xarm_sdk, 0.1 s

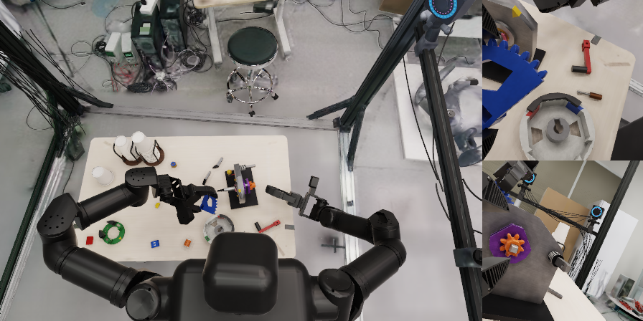R 397 -113 104, 37 93 7, 40 -9 -91, 50. L 326 128 146, -3 -58 -81, -44 74 -51, 89. Camera 48 -5 1288, 38 0 -93, 0 -100 -1
right.set_servo_cartesian([397.4, -113.1, 104.1, -85.5, -23.6, -23.6])
right.set_gripper_position(450)
left.set_servo_cartesian([326.4, 127.5, 146.1, -147.7, -16.1, -158.9])
left.set_gripper_position(804)

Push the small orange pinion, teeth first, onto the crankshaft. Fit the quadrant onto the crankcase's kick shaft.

right.set_servo_cartesian([389.7, -118.5, 110.5, -85.6, -29.8, -23.6])
left.set_servo_cartesian([321.2, 99.5, 165.1, -141.3, -16.8, -163.8])
left.set_gripper_position(433)
